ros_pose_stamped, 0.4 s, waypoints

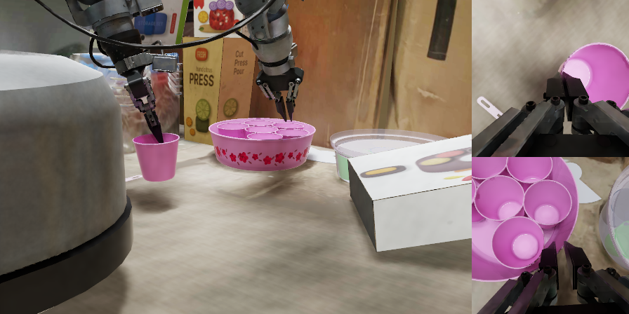R 501 -84 124, 51 14 -85, 39 -92 8, 11. L 222 -10 110, 18 -31 -93, -62 -77 13, 3. Camera -255 -643 291, 70 66 -26, 69 -73 1
right_pose: {position: {x: 0.5015, y: -0.0841, z: 0.1236}, orientation: {x: -0.940, y: -0.204, z: -0.275, w: 0.015}}
right_gripper: {position: 0.0111}
left_pose: {position: {x: 0.2225, y: -0.0098, z: 0.1105}, orientation: {x: 0.931, y: -0.316, z: 0.138, w: 0.118}}
left_gripper: {position: 0.0027}

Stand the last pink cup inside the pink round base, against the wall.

right_pose: {position: {x: 0.4931, y: -0.1062, z: 0.1299}, orientation: {x: -0.915, y: -0.258, z: -0.301, w: -0.078}}
right_gripper: {position: 0.0118}
left_pose: {position: {x: 0.2628, y: 0.0043, z: 0.1609}, orientation: {x: 0.948, y: -0.258, z: 0.147, w: 0.111}}
left_gripper: {position: 0.0000}
